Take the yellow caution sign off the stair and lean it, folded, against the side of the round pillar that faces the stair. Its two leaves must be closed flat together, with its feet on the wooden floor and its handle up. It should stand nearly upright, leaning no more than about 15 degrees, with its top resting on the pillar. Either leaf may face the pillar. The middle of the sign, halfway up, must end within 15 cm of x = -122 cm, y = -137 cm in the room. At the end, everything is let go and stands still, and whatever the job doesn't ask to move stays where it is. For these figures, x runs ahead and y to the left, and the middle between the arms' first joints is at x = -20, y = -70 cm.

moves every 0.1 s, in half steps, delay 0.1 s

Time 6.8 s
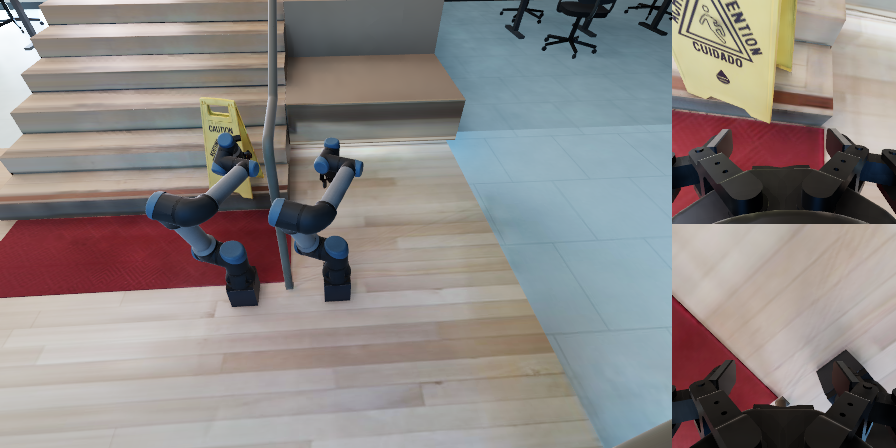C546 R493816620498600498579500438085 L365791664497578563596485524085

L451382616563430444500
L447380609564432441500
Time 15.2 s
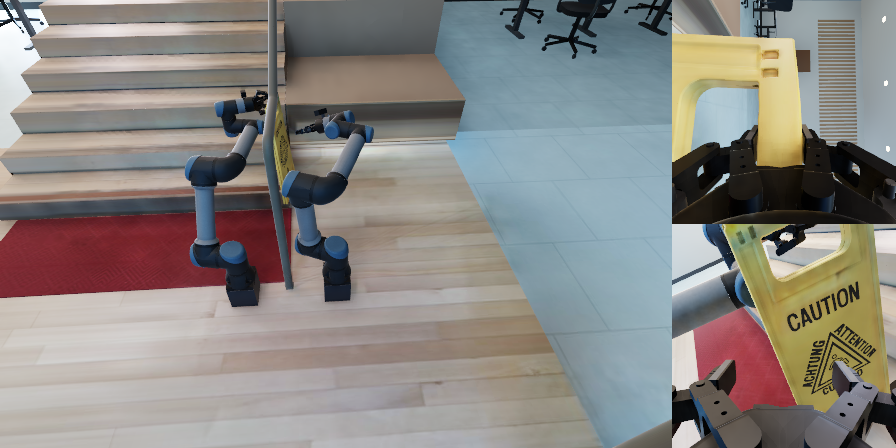C546 R449749671411536529539525589085 L421728705595500530500400499034

R475406522553488516500 L597504501500514500490
R480424514542492512500 L575504503500508500490
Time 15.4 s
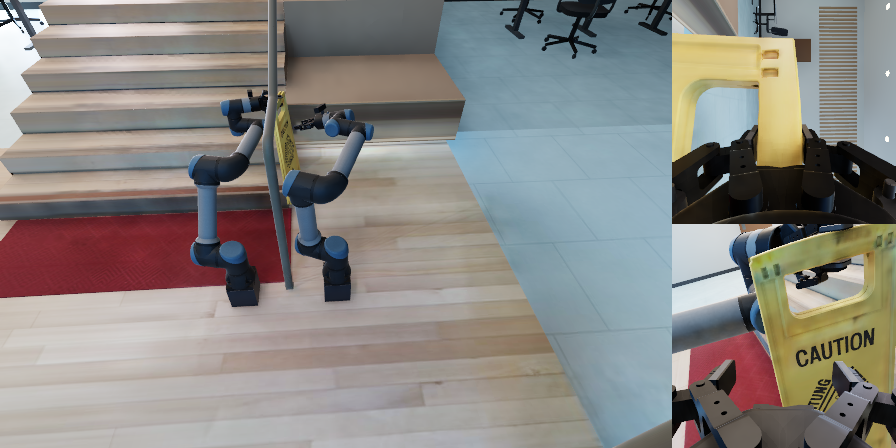C546 R447743672409528530535514592085 L428728705596500527500400499034

R487450511529494508500 L551504503
R492468506518496504500 L533504504
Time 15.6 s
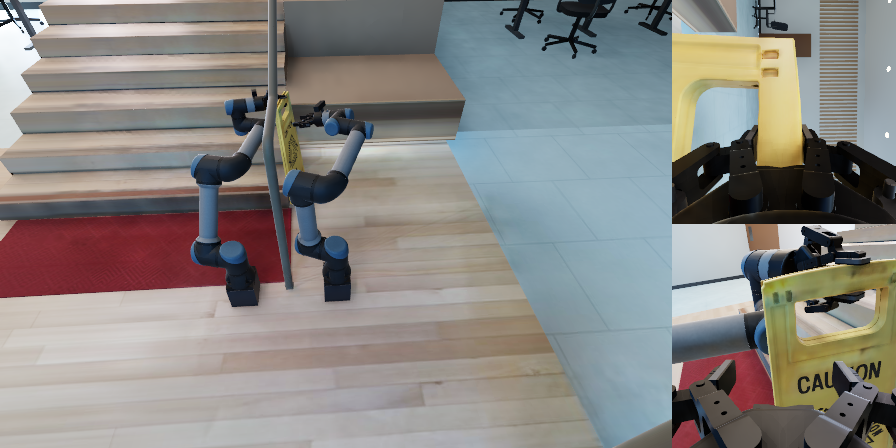C546 R446738673408523531534508594085 L432728705597500525500400499034

R496482504510498502500 L520504504
R496490502 L512504505
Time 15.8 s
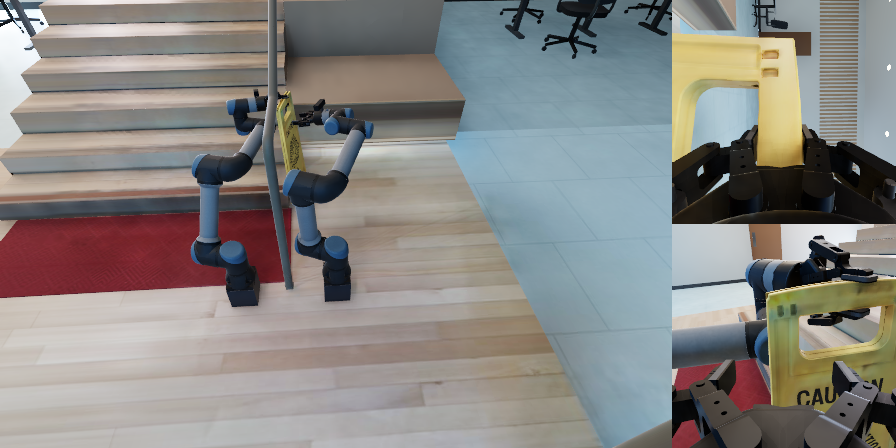C546 R446737673407522531533505594085 L434728705597500525500400499034

R498494501 L506504504
R498496501 L504504503
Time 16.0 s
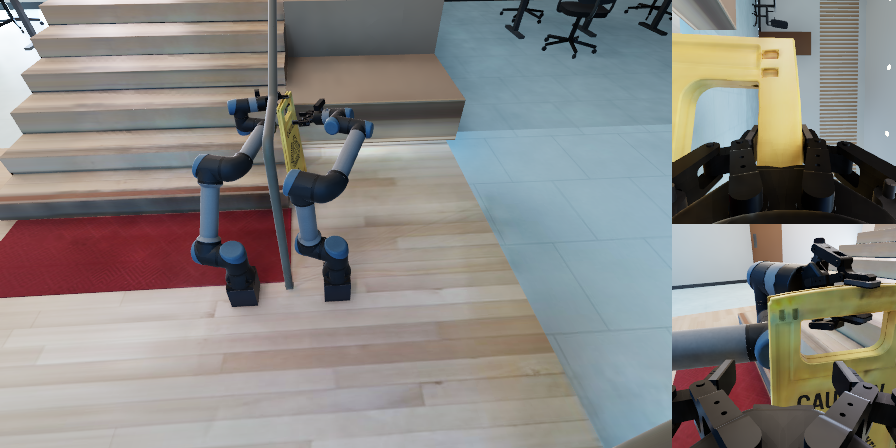C546 R446737673407521531533504594085 L434728705597500525500400499034

hold
hold
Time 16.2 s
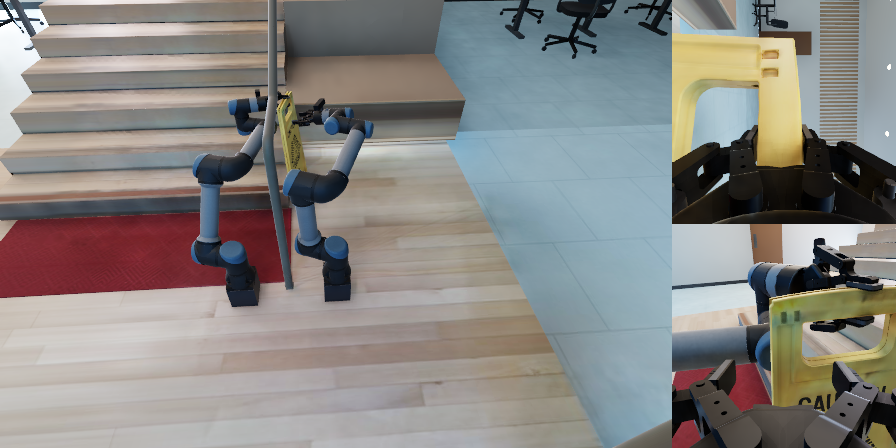C546 R446736673407521531533504594085 L435728705597500525500400499034

hold
hold
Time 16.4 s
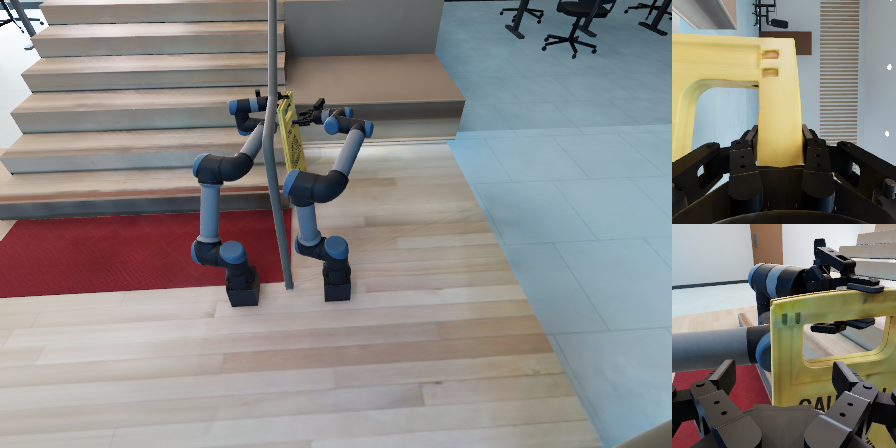C546 R446736673407521531533504594085 L435728705597500525500400499034

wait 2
R492502506498498501485
R484504513498496501485
